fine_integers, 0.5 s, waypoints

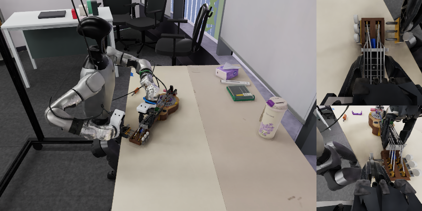R 116 -156 51, 40 76 -51, 88 -47 1, 7. L 206 -131 44, -23 -44 -87, -89 46 0, 44. Camera 257 -963 768, 1 81 -59, 100 -2 0
11627,-15644,5062,-20269,-12239,-11523,696,20614,-13128,4380,13856,-22874,3625,4395

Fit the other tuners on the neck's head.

11234,-15269,4506,-20150,-12196,-11351,0,20591,-13134,4368,13870,-22874,3614,2838
